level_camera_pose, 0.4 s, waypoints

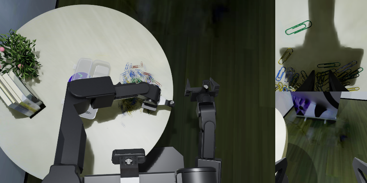R 276 1316 384, -5 39 92, 100 -1 6, 99. L 60 1396 301, 1 100 0, -28 0 -96, 20. Camera 1409, 0 97 25, 100 0 0
R569829346495539592600499506099 L515849325501600500472500404020

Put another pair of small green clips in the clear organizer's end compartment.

L515849325501600499473500404013
